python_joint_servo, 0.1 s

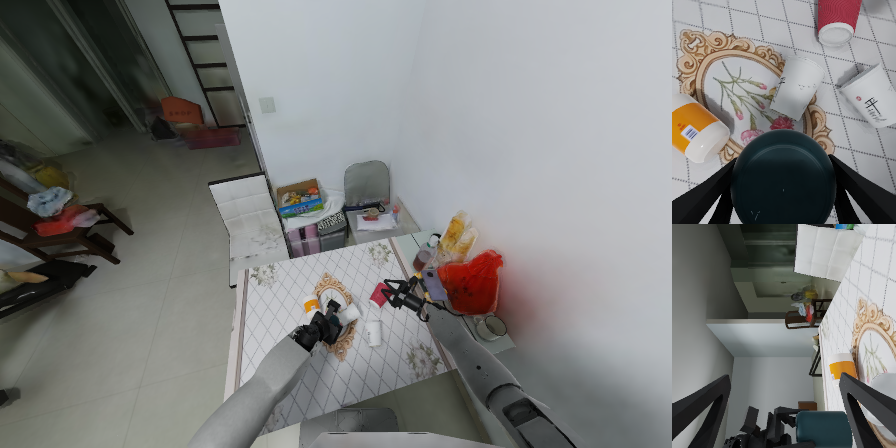R joints -7 -20 21 52 -79 -39 49, 556 -141 204, 56 83 -1, 0 -1 -100, 88. L joints -5 27 -37 -92 22 37 -1, 429 81 156, 46 -33 -82, -55 -83 3, 67. Torso joints -30. Base. Camera 160 61 1046, 66 0 -75, 0 -100 0
right.servo_j([-0.127, -0.341, 0.373, 0.903, -1.377, -0.689, 0.858])
right.gripper.move(0.088)
left.servo_j([-0.094, 0.479, -0.642, -1.607, 0.377, 0.638, -0.025])
left.gripper.move(0.067)
torso.move(-0.030)
base.move(0.000, 0.000, 0.000)

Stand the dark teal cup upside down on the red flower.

right.servo_j([-0.131, -0.349, 0.403, 0.903, -1.417, -0.675, 0.857])
right.gripper.move(0.090)
left.servo_j([-0.080, 0.469, -0.654, -1.542, 0.362, 0.602, -0.028])
left.gripper.move(0.025)
